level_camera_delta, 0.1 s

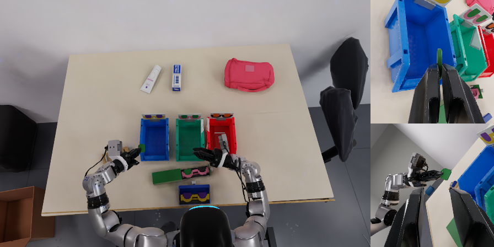R 39 863 273, -95 -15 26, 6 77 63, 26. L -179 898 290, 52 49 69, 77 -62 -14, 4. Camera 1035, 0 91 41, 100 0 0

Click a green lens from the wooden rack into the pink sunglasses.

R493495498500494509499 L544480494516515473496
